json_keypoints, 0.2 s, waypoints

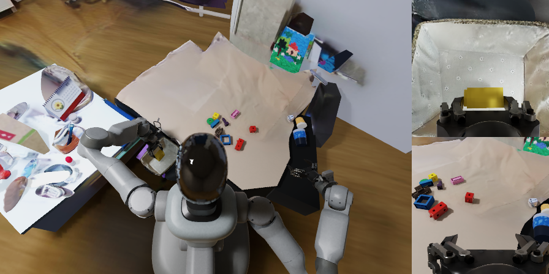R 299 -472 205, 75 28 -60, 35 -94 1, 97. L 425 310 -99, -14 -22 -96, -84 54 0, 63. Camera -181 -7 1301, 48 1 -88, 6 -100 2
{"right": {"points": [208.4, -505.0, 277.1, 278.2, -417.3, 204.7, 318.9, -526.6, 205.5]}, "left": {"points": [441.7, 337.3, 16.8, 390.0, 332.7, -99.1, 460.1, 288.0, -98.8]}}

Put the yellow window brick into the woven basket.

{"left": {"points": [439.1, 338.5, 14.5, 381.9, 337.8, -101.4, 462.5, 285.7, -101.1]}}
